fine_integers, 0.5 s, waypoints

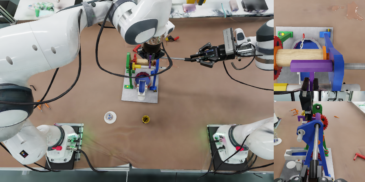R 376 -248 320, 9 87 -48, 100 -9 2, 16. L 368 -27 317, 1 0 -100, -9 -100 0, 6. Camera -10 28 930, 33 2 -94, 0 -100 -3
37633,-24841,32047,-16451,-15247,-9957,1628,36846,-2681,31667,-31350,1360,-157,648

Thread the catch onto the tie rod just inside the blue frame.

37939,-24012,32145,-16449,-15293,-9990,25,36802,-2821,31684,-31397,1335,-158,0
